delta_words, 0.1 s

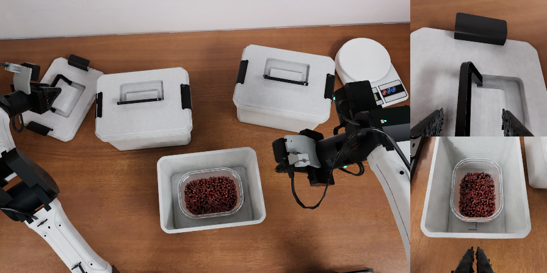R 125 674 167, -71 70 -8, -11 0 99, 0. L -474 859 455, 42 61 67, 90 -20 -38, 42. Camera 913, -4 94 33, 100 4 0

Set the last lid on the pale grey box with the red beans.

L down 8 tipnear 1 tipright 1 close 1
